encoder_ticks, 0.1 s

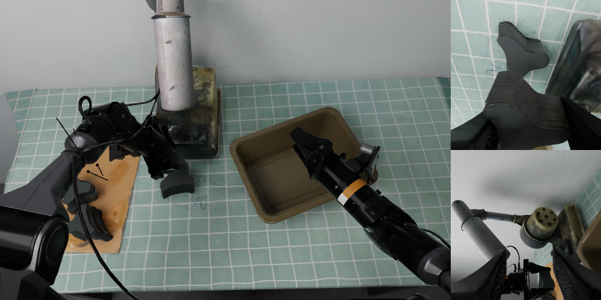R joints 22 66 -25 -22 -32 97, 309 -124 258, 82 56 -13, 2 -25 -97, 49. L joints -10 104 -71 -24 56 -99, 346 147 120, 4 -34 -94, 99 14 -1, 56. Camera -7 6 853, 45 2 -89, -2 -100 -3
2298,2803,1763,1800,1686,3151,49,1933,3230,1238,1777,2686,919,56

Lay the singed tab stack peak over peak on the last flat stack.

2258,2774,1752,1827,1734,3145,50,1934,3234,1238,1774,2689,924,50
